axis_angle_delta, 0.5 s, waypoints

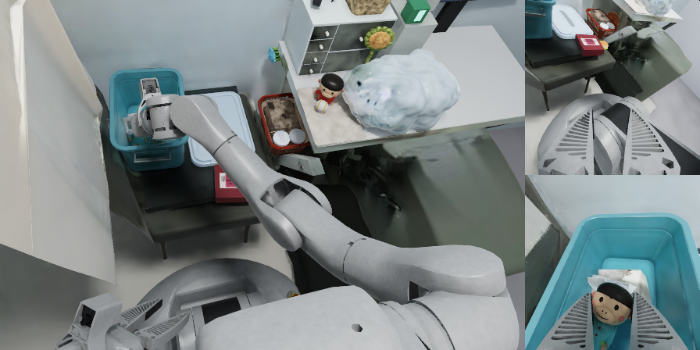R 668 104 95, 55 16 -82, 10 -99 -13, 68. L 147 107 191, 31 -65 -69, -59 -70 39, 61. Camera 37 58 982, 41 -23 -88, -25 -96 14

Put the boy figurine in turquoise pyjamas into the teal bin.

right position: 0.3 0.0 -1.8; rotation: -0.76 0.15 -0.63 1.4; gripper: 6.2
left position: 0.0 0.0 0.0; rotation: -0.50 0.09 0.86 0.2; gripper: 6.1
